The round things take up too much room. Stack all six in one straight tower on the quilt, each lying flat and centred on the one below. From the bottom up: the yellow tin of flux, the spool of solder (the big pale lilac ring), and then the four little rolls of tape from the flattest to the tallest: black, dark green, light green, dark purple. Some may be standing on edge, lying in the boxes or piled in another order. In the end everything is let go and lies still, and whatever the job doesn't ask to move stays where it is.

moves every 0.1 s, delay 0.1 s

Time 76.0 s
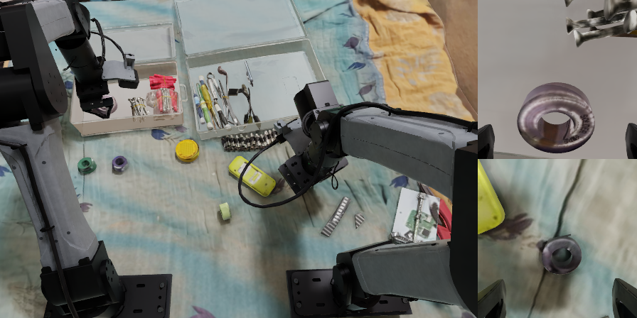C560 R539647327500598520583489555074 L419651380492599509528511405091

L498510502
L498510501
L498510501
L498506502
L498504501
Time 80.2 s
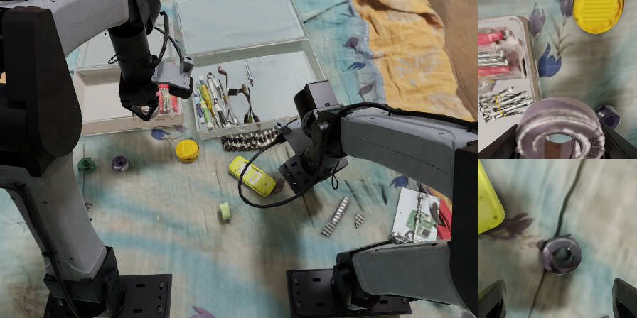C560 R539647327500598520583489555073 L459630356491600501506502400053

L535497481504499500490
L533501481504499500490
L526509488505499500490
L518513495505499499490
L511514500506498499490
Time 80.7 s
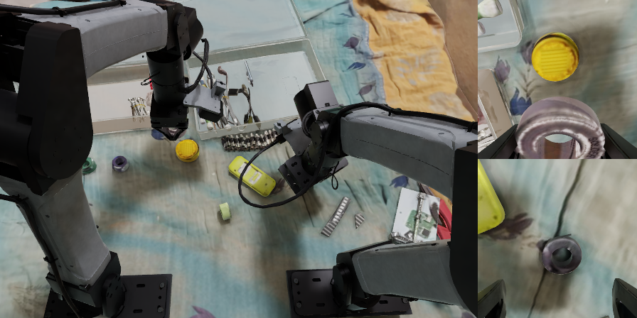C560 R539647327500598520583489555073 L470636347490599499502500400053

L509511503506499499490
L507510505505499499490
L506508505505499499490
L503507505504499499490
L502508504
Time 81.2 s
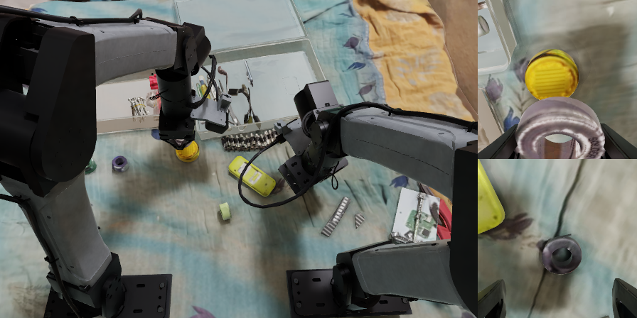C560 R539647327500598520583489555073 L472642348491600503502503400053

L502507503
L502507503
L501507502
L501506502501500500490
L501503502
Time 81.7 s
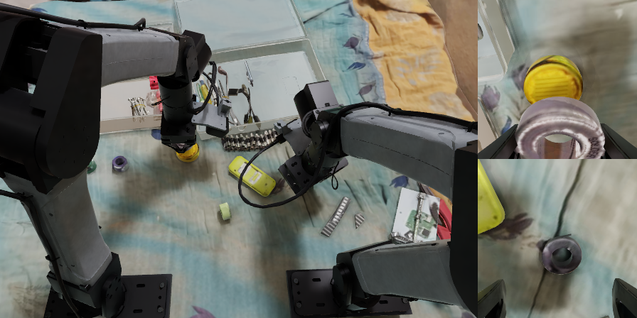C560 R539647327500598520583489555073 L472646348491600503502504400053

L501500502
L501498501
L501498500
L501498500
L501498500
L501498500
L501498500
L501498500
L500498500
L500498500
L500498500
L500498500
R502507501 L501503501
R503515502 L503507502
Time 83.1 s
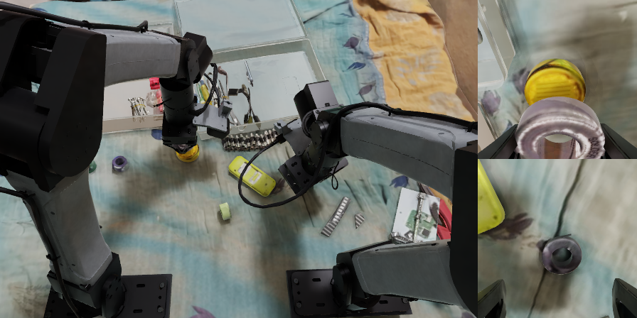C560 R539647327500598520583489555073 L472646348491599504501504400053

R503520504 L504511503
R502521505 L504515503
R501518507 L503515502
R500514508 L503513502
R500510507 L502508502
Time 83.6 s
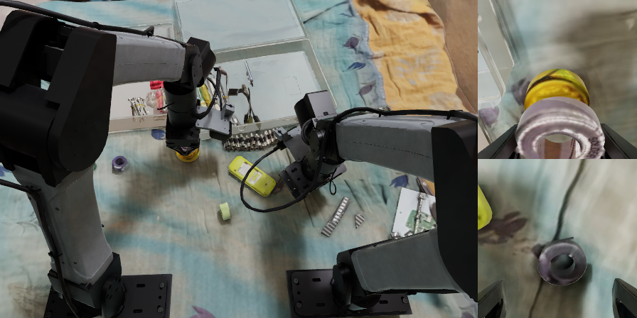C560 R540654327500598519583489555073 L473650349491599504501504400053

R499510506 L501508502
R499510505 L501508501
R500512503 L500510501
R500512503 L500510500
R500510503 L500508500
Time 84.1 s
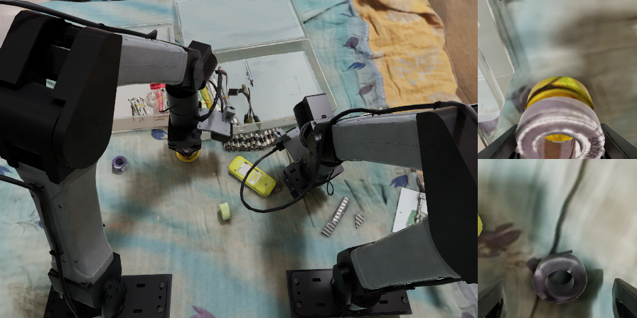C560 R540657329500598520583489555073 L474652349491599505501505400053

R500507503 L500506500
R500505502 L500504501
R500504501 L500504501
R500504499 L500504500
R500504499 L500504500
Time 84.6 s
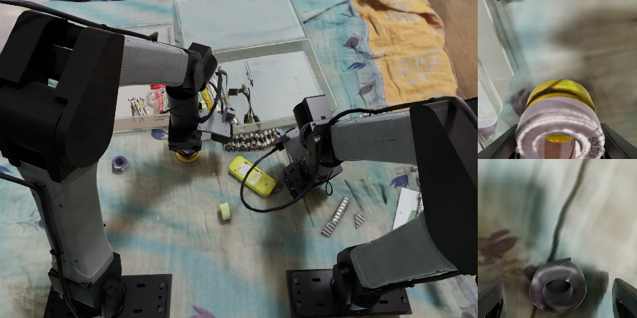C560 R540658329500598521583488555073 L474653349491599505501505400053

R500504499 L500503500
R500504499 L500503500
R500504499 L500503500
R500504499 L500503500
R500504499 L500503500
R500502499 L500503500
L500503500
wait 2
